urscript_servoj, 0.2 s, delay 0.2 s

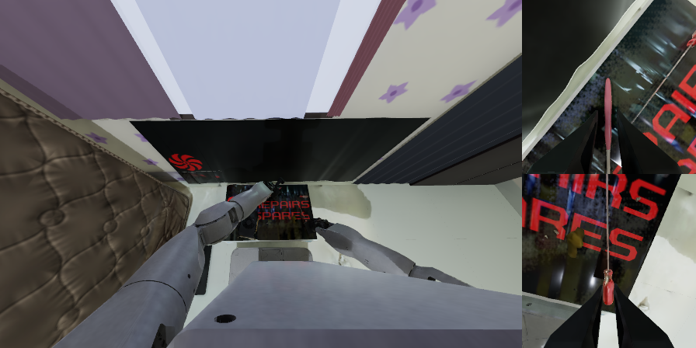R joints 0 -44 55 87 -60 -35 -25, 313 -238 50, 21 5 -98, 32 -95 2, 17. L joints 33 8 -76 -36 34 22 12, 555 -42 26, 27 -36 -90, -78 -63 2, 28. Torso joints -499. Base. Camera 159 62 1027, 47 0 -88, 0 -100 0
servoj([-0.0043, -0.7729, 0.9676, 1.5106, -1.0446, -0.6035, -0.4321]) # right
rq_move(206) # right
servoj([0.5797, 0.1315, -1.3190, -0.6233, 0.6019, 0.3764, 0.2094]) # left
rq_move(174) # left
set_torso([-0.499])
set_base([0.000, 0.000, 0.0000])

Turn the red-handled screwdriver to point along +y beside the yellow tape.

servoj([-0.0043, -0.7729, 0.9679, 1.5199, -1.0436, -0.6077, -0.4322]) # right
rq_move(255) # right
servoj([0.5796, 0.1373, -1.3199, -0.6337, 0.6022, 0.3801, 0.2061]) # left
rq_move(165) # left
set_base([0.000, 0.000, 0.0003])
